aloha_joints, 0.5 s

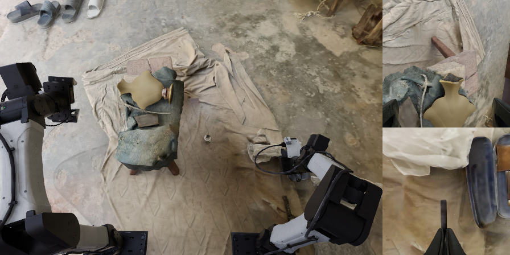R joints -29 104 48 -23 -8 -35, 289 -386 153, 23 3 -97, 12 -99 0, 4. L joints 19 93 97 -54 12 -72, 416 360 456, 65 1 -76, 76 -6 65, 82. Camera 56 -10 1031, 41 1 -91, 1 -100 0
[0.334, 1.629, 1.686, -0.939, 0.203, -1.256, 0.83, -0.509, 1.822, 0.845, -0.398, -0.139, -0.616, 0.04]

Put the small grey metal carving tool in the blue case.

[0.334, 1.629, 1.686, -0.939, 0.203, -1.256, 0.84, -0.730, 2.264, 1.268, -0.423, -0.198, -0.917, 0.00]
